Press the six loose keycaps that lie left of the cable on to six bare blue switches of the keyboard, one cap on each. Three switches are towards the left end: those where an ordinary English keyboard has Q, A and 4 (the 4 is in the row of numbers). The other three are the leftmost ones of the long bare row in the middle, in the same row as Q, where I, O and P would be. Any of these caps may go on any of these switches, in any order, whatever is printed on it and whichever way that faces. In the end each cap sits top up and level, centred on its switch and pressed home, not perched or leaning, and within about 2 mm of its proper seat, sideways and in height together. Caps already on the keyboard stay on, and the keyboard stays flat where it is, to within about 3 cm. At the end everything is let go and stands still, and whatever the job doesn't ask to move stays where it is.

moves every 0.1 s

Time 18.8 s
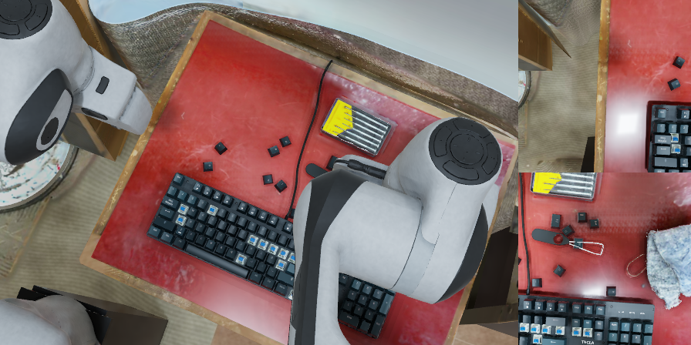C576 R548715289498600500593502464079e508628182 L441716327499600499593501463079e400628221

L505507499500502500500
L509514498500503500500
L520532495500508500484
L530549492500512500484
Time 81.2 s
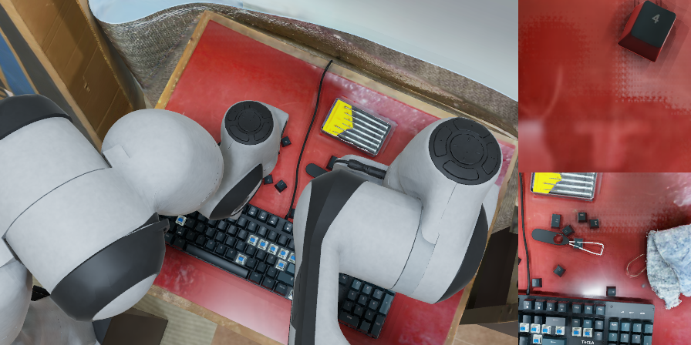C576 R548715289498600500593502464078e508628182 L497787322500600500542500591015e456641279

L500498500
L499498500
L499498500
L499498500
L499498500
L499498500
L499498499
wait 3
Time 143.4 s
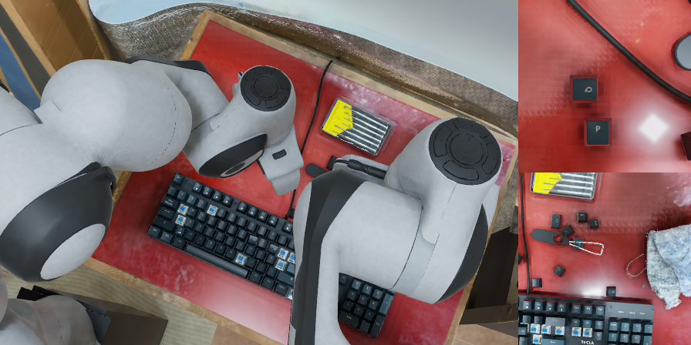C576 R548715289498600500593502464078e508628182 L503776330499600500539500408024e443638286

hold
hold
hold
hold
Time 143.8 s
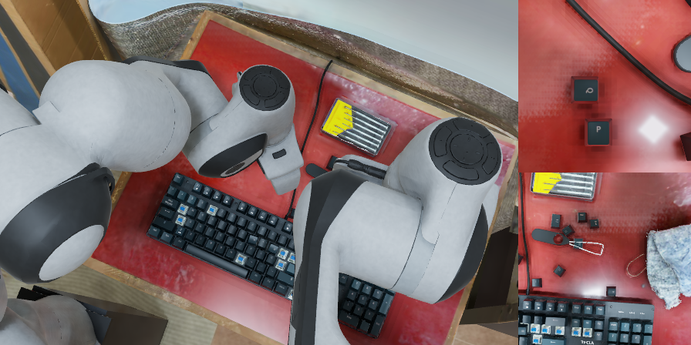C576 R548715289498600500593502464078e508628182 L503776330500600500539500408024e443637286

hold
hold
L506507503
L511513506
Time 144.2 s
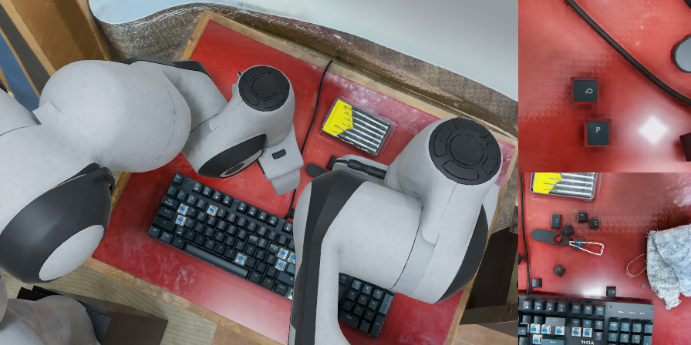C576 R548715289498600500593502464078e508628182 L503776330500600500539500408024e443638286

L515521507
L517530509
L516532509
L513531509
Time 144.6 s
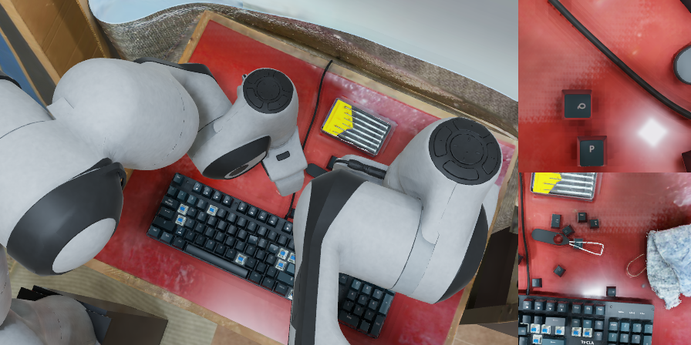C576 R548715289498600500593502464078e508628182 L505779330501600500538500408024e446640288

L510526509
L508520509
L507516508
L507514508
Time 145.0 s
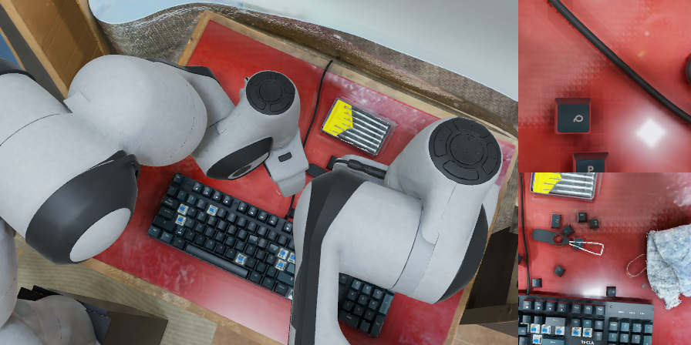C576 R548715289498600500593502464078e508628182 L506783331501600499539499408024e448643290

L506513507
L506514507
L506513507
L506513507
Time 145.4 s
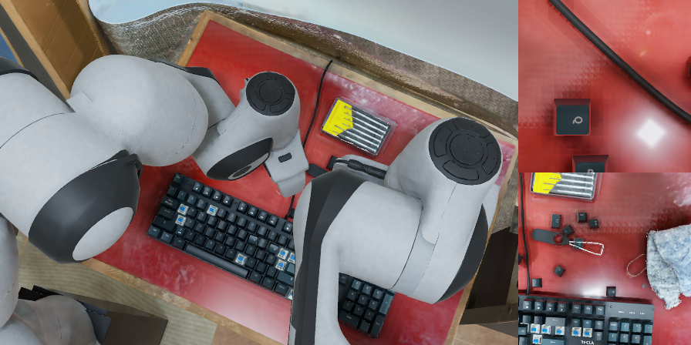C576 R548715289498600500593502464078e508628182 L506784331501600499539499408024e448643291

L506512507
L506511507
L506511507
L506510507
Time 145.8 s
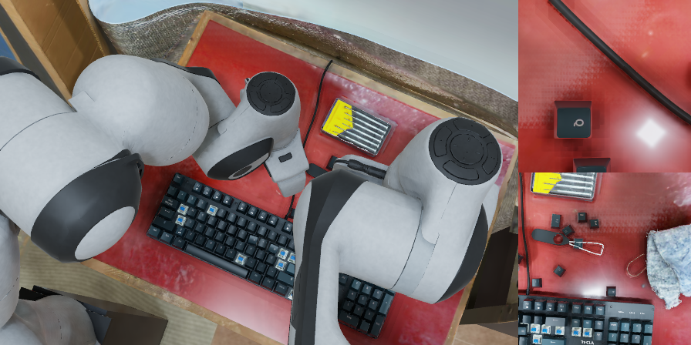C576 R548715289498600500593502464078e508628182 L506785331501600499539499408024e449644291

L505510506
L504508504
L502505502
hold
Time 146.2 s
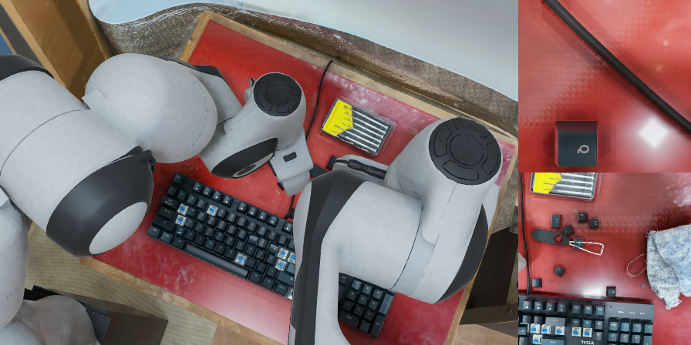C576 R548715289498600500593502464078e508628182 L508788333500600500539500408024e451646292

L499498501
L499496500
L499496500
L499496499
L498496499
L498496499
L498496499
L498496499
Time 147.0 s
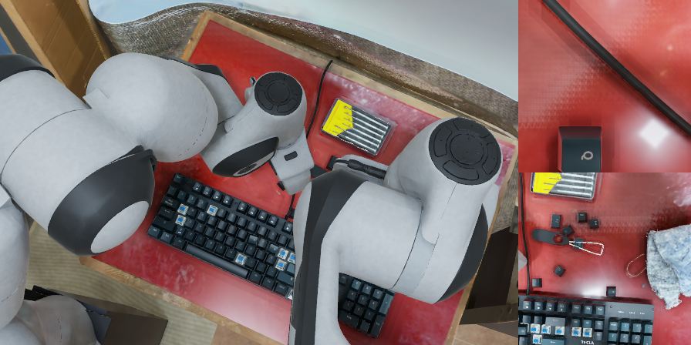C576 R548715289498600500593502464078e508628182 L508787333500600500539500408024e451647293

L498497498
L498498498
L497499497
L497500497
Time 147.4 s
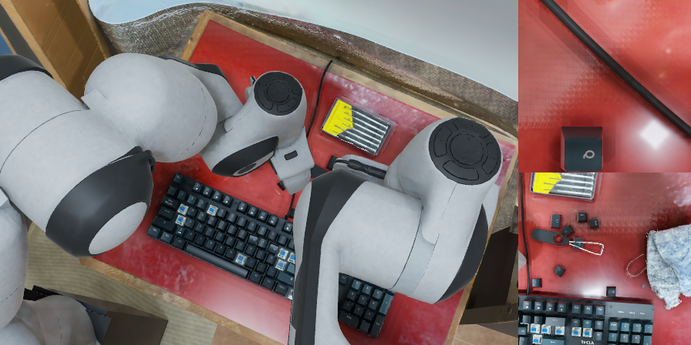C576 R548715289498600500593502464078e508628182 L508787333500600501539501408024e451646292

L498500498
hold
hold
hold
hold
L500501500
L500502500
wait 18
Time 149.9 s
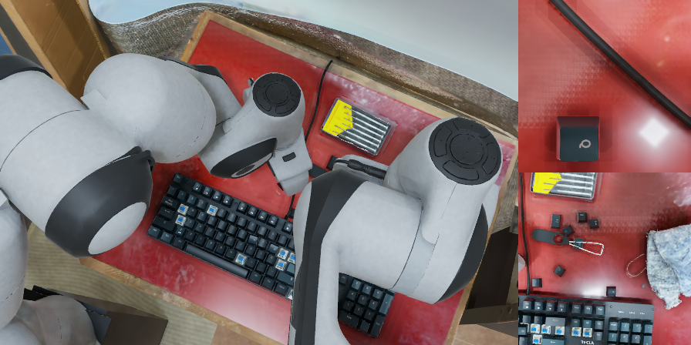C576 R548715289498600500593502464078e508628182 L507787332500600500539500408024e451646292

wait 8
L501500501500500500495
L500500500500500500495
L499500500500500500495
L499501499500500500495
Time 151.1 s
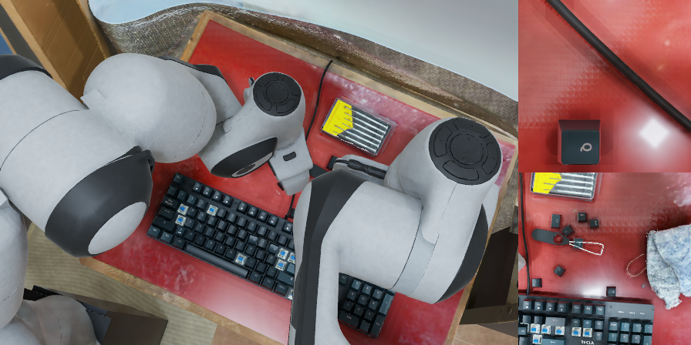C576 R548715289498600500593502464078e508628182 L507787333500600500539500408015e451646292

L499501499500500500495
L499501499500500500495
L499500499500500500495
L498492498500500500495
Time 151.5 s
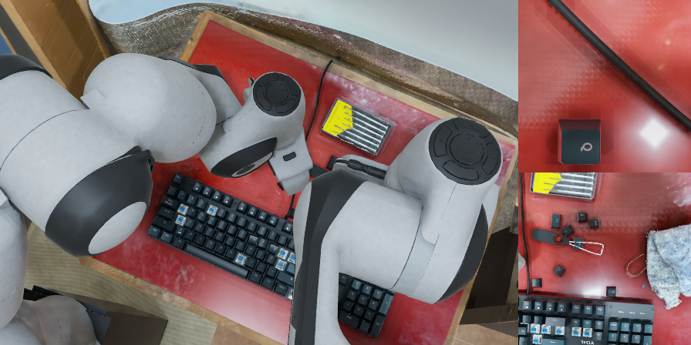C576 R548715289498600500593502464078e508628182 L507787333500600500539500408013e451646292

L496483497500500500508
L482469487500496500500
L468455477500493500500
L447450463500484501500
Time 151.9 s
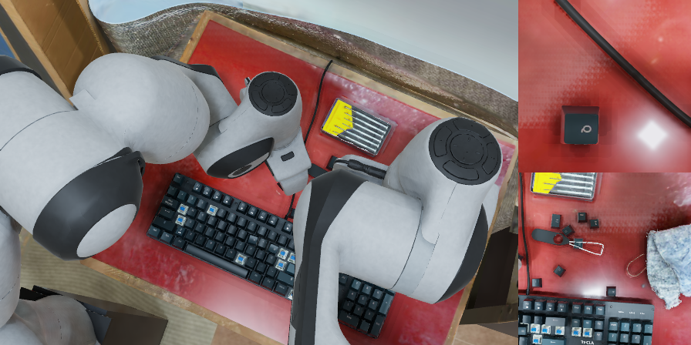C576 R548715289498600500593502464078e508628182 L505783331501600500542500409013e447642290

L430449450500476501500
L421458442499468501500
L417467439500463500500
L423479444501461499500
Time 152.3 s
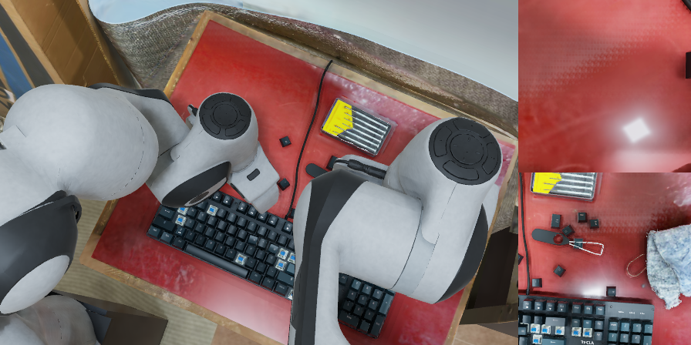C576 R548715289498600500593502464078e508628182 L486774318498600499568500426013e436631278

L430489450501461499500
L443498460501466499500
L455504468501471499500
L471507478501481499500
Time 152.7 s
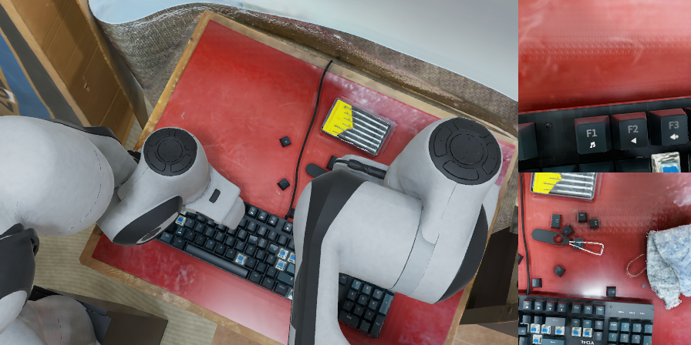C576 R548715289498600500593502464078e508628182 L470775307498600499588501452013e430627271

L482508486501488499500
L491505492501494499500
L495503495
L497502496
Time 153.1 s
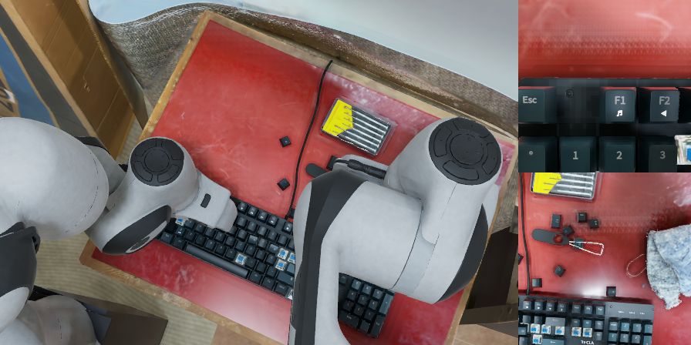C576 R548715289498600500593502464078e508628182 L467776305499600499591501459013e430627271

L497501496
L497501496
L497501496
L497501496
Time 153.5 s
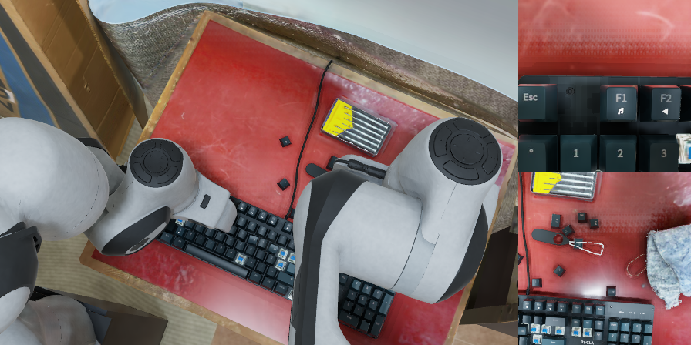C576 R548715289498600500593502464078e508628182 L467777305499600500591500459013e431627271

L498501497
hold
hold
hold
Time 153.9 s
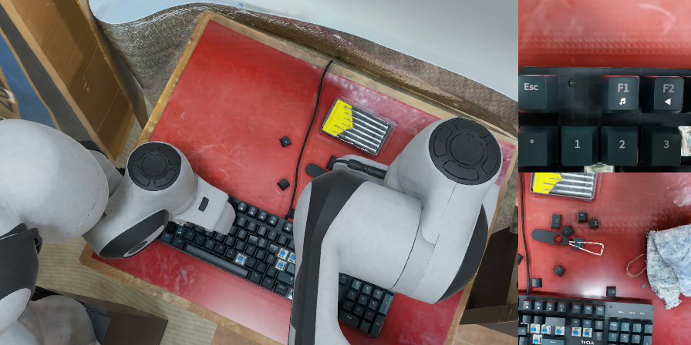C576 R548715289498600500593502464078e508628182 L466777304499600500591500459013e431627271

hold
L500502501
L500504501
L500505501
L500506500
L501506500
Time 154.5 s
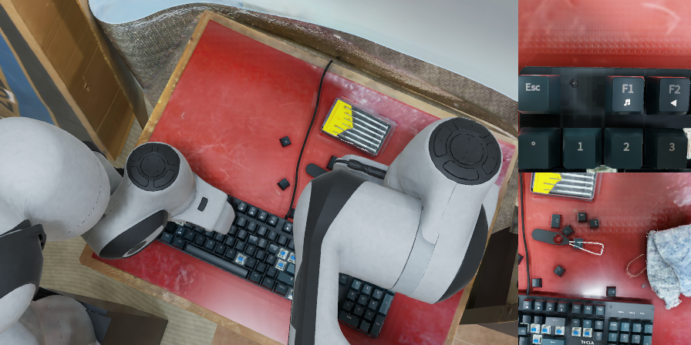C576 R548715289498600500593502464078e508628182 L466778304500600500592500460013e432628272

L501506500
L502506500
L502506501
L501506501
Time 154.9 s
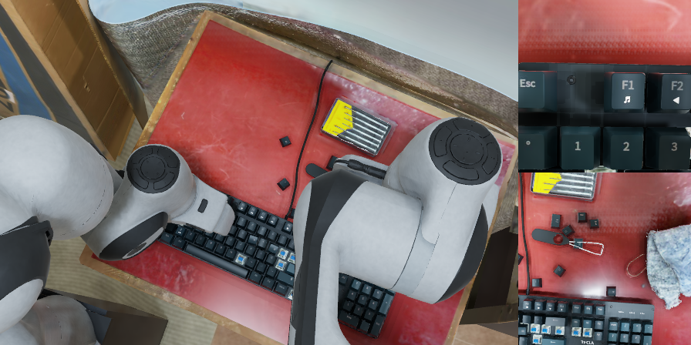C576 R548715289498600500593502464078e508628182 L466779304500600500592500460013e433628273

L501506502
L501507501
L501507501
L501507500
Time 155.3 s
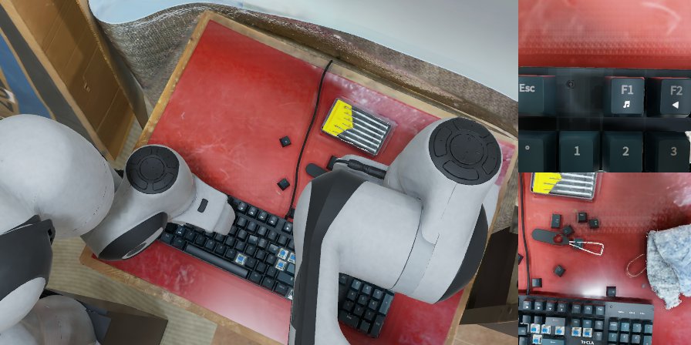C576 R548715289498600500593502464078e508628182 L466779304501600501592500460013e433628273

L500507500
L500507500
L500506500
L500505499
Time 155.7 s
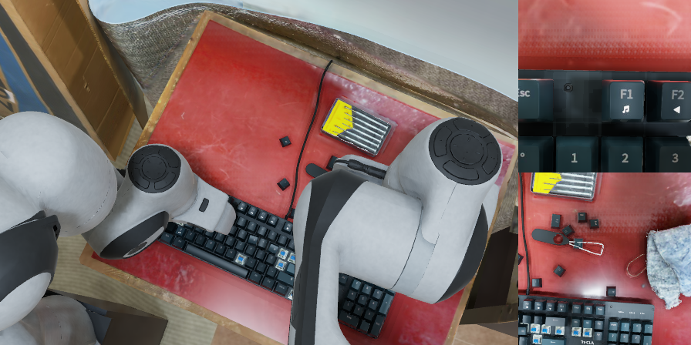C576 R548715289498600500593502464078e508628182 L466780305500600501591500460013e434629274

L499504499
L499503499
L499503499
L499503499
L499503499
L499503499
L499503499
L499503499
L499503499
L499503499
L499503499499501501514
L499503499
L500503499
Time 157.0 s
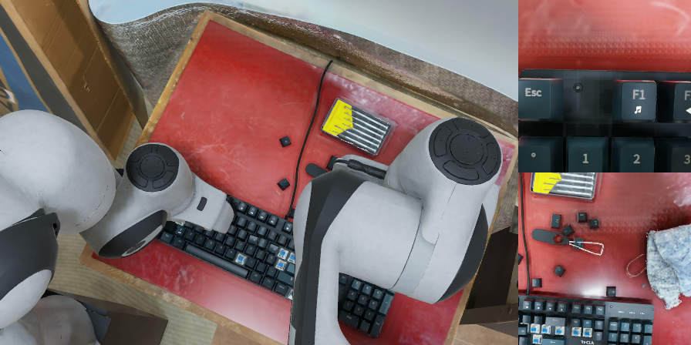C576 R548715289498600500593502464078e508628182 L465780305500600501592500460022e434629274

L503503497499501500495
L503503497499501500495
L503503497499501500495
L499501499
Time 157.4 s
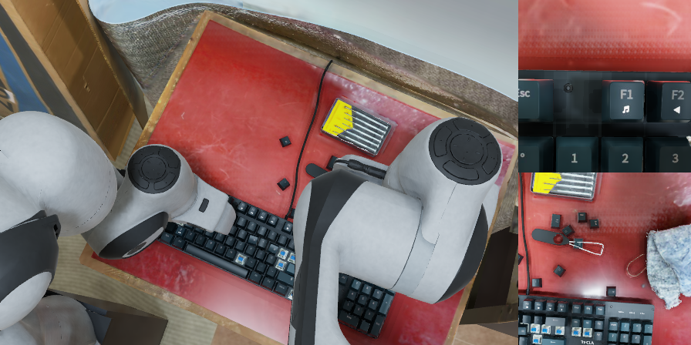C576 R548715289498600500593502464078e508628182 L466780305500600501591500460013e434629274

L499499499
L499498498499501501506
L499497498499501501506
L499492497499501501506
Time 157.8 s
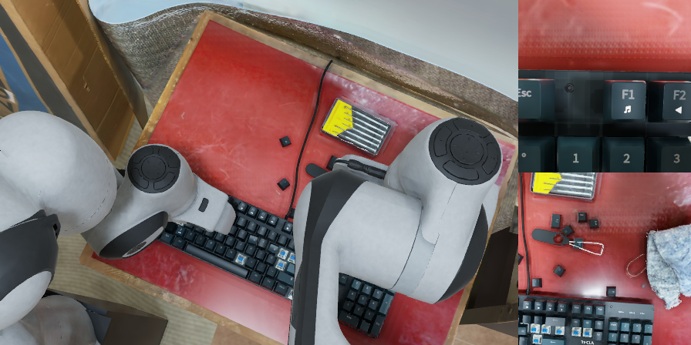C576 R548715289498600500593502464078e508628182 L466780305500600501592500460015e434629274

L499487496499501501505
L504480499499501501505
L510473503
L529471516500497500505
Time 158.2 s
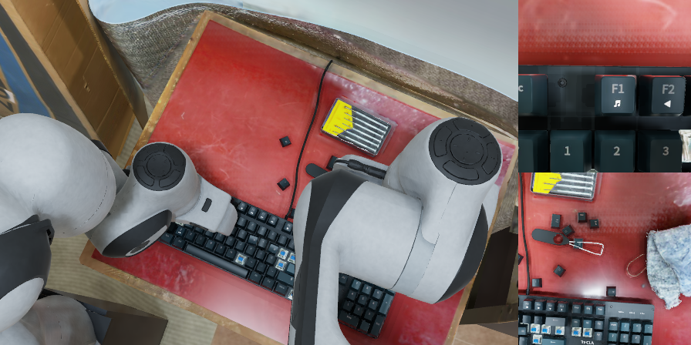C576 R548715289498600500593502464078e508628182 L468778304498600499591501459017e433628273

L546469530501492499505
L561475542502482498507
L572482548501474499506
L576492547500466499506
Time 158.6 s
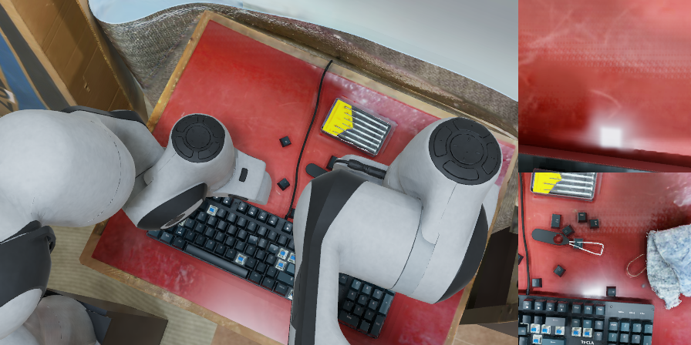C576 R548715289498600500593502464078e508628182 L483772314499600501597501476023e435629273

L577501546499461499500
L571507543499459499500
L565509541499459499500
L555506535499464499500
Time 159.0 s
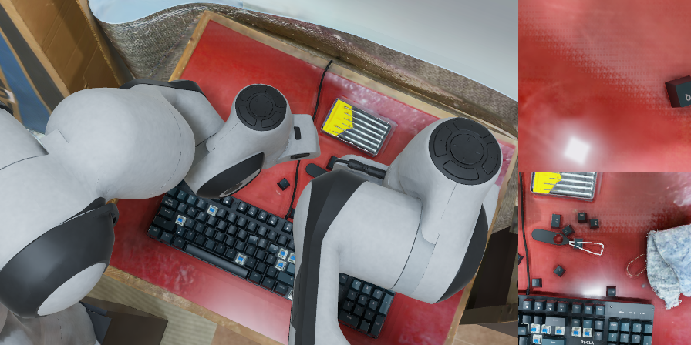C576 R548715289498600500593502464078e508628182 L503776325499600501599501516024e446636280

L547500530499470499500
L537494523499480498500
L530489518499488498500
L520486512499493498500
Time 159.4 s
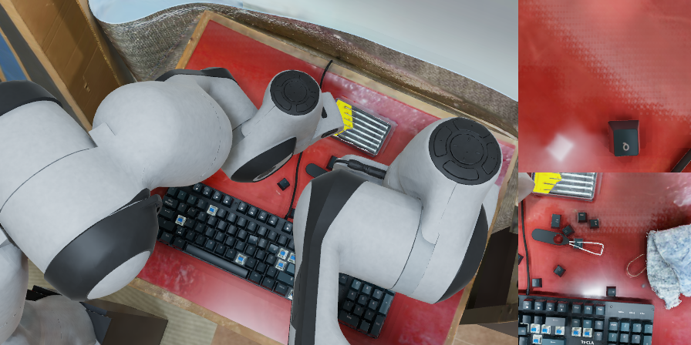C576 R548715289498600500593502464078e508628182 L512780331498600501594502535024e454642283

L513484508499496498500
L509483504499497497500
L507482502499498497500
L507482502499498497500
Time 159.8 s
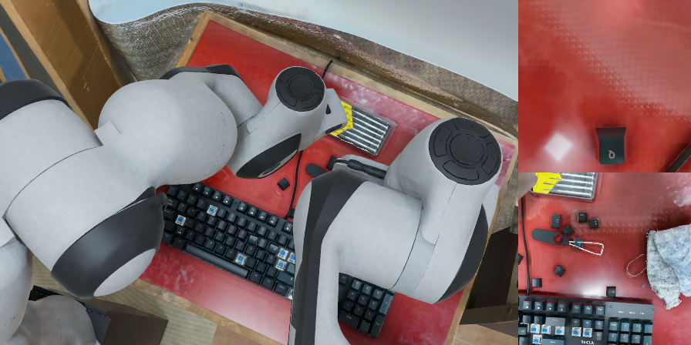C576 R548715289498600500593502464078e508628182 L513780333498600501593502537024e455643283

L507482502499498497500
L506483501
L503485499
L500488498
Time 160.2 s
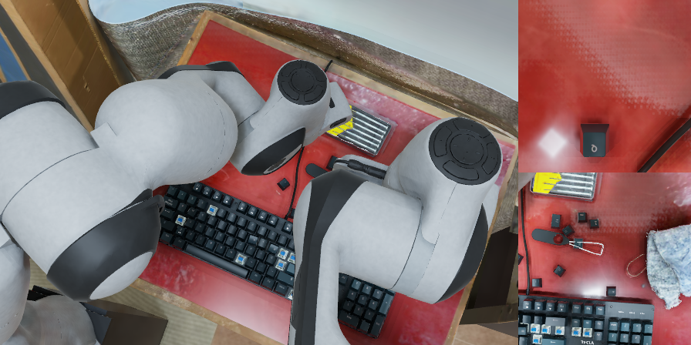C576 R548715289498600500593502464078e508628182 L516777333500600500592500539024e454642283

L498493498
L497498497
L496502497
L496504497
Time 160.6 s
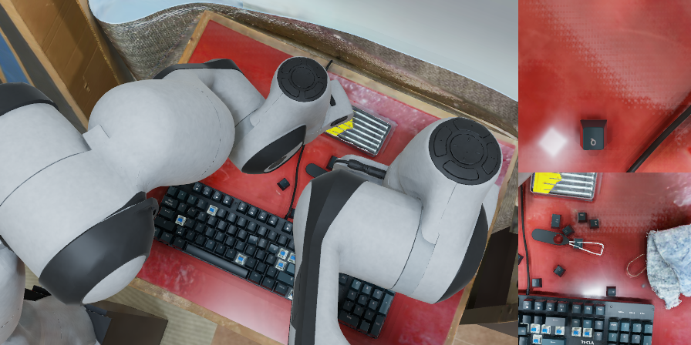C576 R548715289498600500593502464078e508628182 L515775333500600500593500538024e453641282

L497503498
hold
hold
L502500502
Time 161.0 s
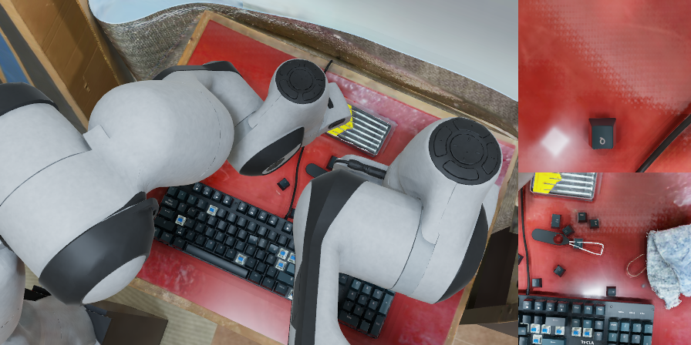C576 R548715289498600500593502464078e508628182 L515776332499600499593501538024e453641282

L502500502
hold
hold
hold
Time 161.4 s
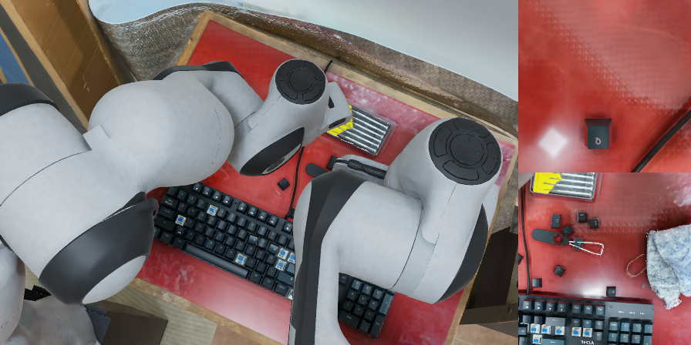C576 R548715289498600500593502464078e508628182 L515775333500600500593500538024e453641282

hold
L497507506
L495513511
L494521514
L494530515
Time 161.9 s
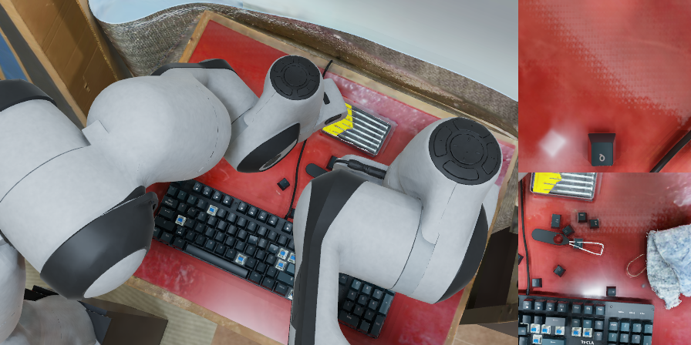C576 R548715289498600500593502464078e508628182 L513777335500600500592500538024e453642283

L497530511
L502528508
L506521506
L508515505
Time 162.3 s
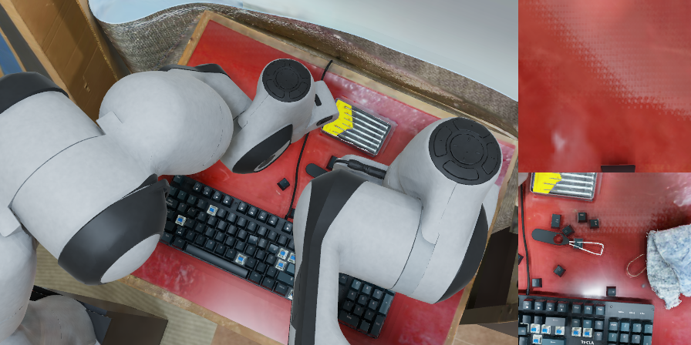C576 R548715289498600500593502464078e508628182 L511783336500600500592500538024e455645286

L508512505
L507511505
L506511505
L506511505
